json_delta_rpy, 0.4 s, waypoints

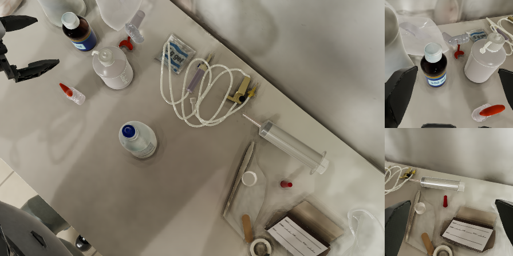R 239 -275 176, 87 38 -30, 39 -92 -6, 82. L 227 266 137, 84 -27 -46, -29 -96 4, 82. Camera 225 -96 746, 11 12 -99, 69 -73 -1

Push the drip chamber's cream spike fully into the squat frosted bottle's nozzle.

{"left": {"position": {"x": -0.7, "y": -71.0, "z": -20.3}, "rotation": {"roll": 0.6, "pitch": -4.5, "yaw": 4.9}}}
